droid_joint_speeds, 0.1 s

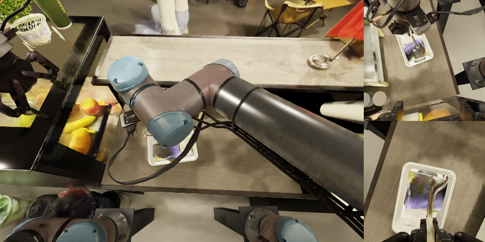R joints 128 -84 99 -102 -97 110, 341 83 225, 4 -14 -99, 95 31 -1, 11. L joints 88 -107 92 -70 -107 -76, 339 346 418, -8 -28 -96, -96 26 0, 83. Camera 109 21 747, 46 -1 -89, -1 -100 0

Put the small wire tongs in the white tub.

[-0.03, 0.06, 0.30, -0.33, 0.02, 0.27, 1.00, 0.00, 0.00, 0.00, 0.00, 0.00, 0.00, 0.06]
